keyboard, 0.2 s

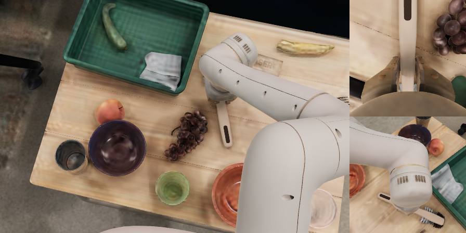R 121 1298 445, 0 100 0, -99 0 -17, 25. Camera 1319, 0 96 29, 100 0 0

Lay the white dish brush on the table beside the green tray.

> z20
